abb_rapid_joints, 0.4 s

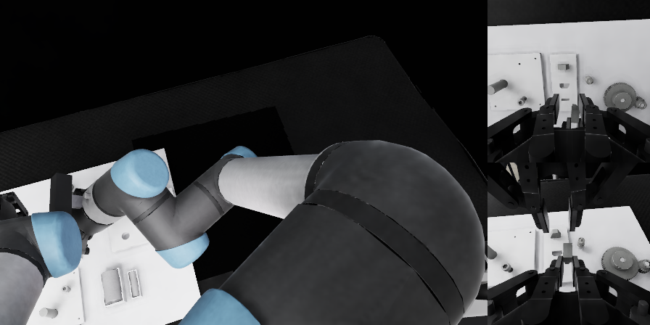R joints -155 -58 114 -175 -54 -47, 451 270 79, 10 70 -71, 99 -14 0, 11. L joints -188 -86 125 -128 -90 -94, 448 325 107, 0 0 -100, 100 -6 0, 26. Camera 159 -1 775, 42 -14 -90, -32 -95 0
T_ROB_R: MoveAbsJ [-155.2,-57.8,114.0,-174.9,-53.6,-47.5], vmax, fine, tool0;
T_ROB_R: g_MoveTo 10.7;
T_ROB_L: MoveAbsJ [-187.9,-86.3,124.8,-128.2,-90.0,-94.2], vmax, fine, tool0;
T_ROB_L: g_MoveTo 25.6;

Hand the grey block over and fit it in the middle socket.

T_ROB_R: MoveAbsJ [-154.5,-57.2,112.1,-171.1,-52.1,-51.7], vmax, fine, tool0;
T_ROB_R: g_MoveTo 0.5;
T_ROB_L: g_MoveTo 25.7;
